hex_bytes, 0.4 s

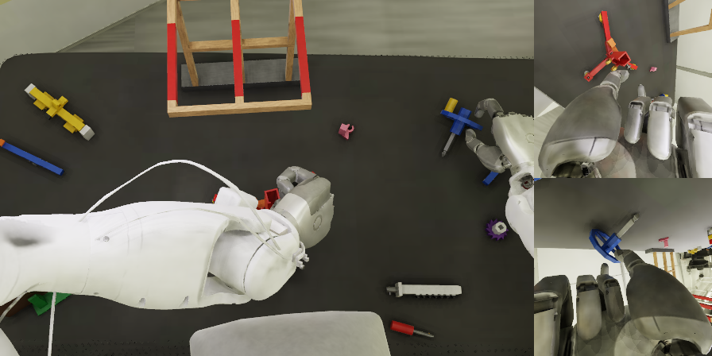R 396 940 427, -27 77 58, -39 46 -80, 24, tips -48 -74 196, -45 -105 196, -28 -73 100, -8 -77 94, 10 -85 84. L 40 805 243, -19 76 63, 91 -11 41, 31, tips -50 73 194, -48 112 193, -28 77 99, -7 79 94, 11 85 83. Camera 1015, 0 95 32, 100 0 0

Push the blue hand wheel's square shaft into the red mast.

7FC7FF848800800800C20800800800800800800800800800800800800800800800800800800800800800A43800800800800800800800800800800800800800800800
